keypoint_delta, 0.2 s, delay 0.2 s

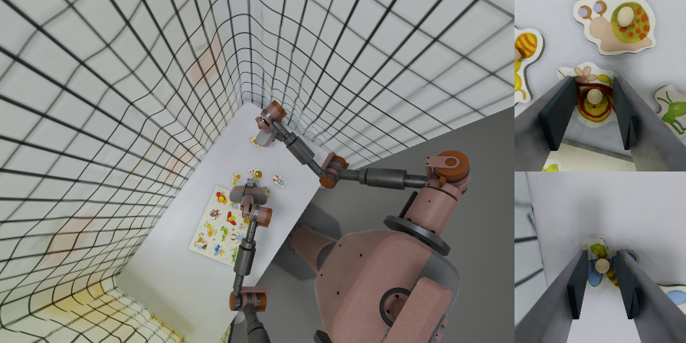R 81 1193 325, 22 97 12, -54 22 -81, 24. L -28 1194 90, 3 93 35, 100 -1 -8, 30. Camera 1213, 0 99 13, 100 0 0

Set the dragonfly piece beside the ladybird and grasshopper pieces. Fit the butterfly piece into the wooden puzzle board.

R500500500498501496503499503 L500501500503501499494500500
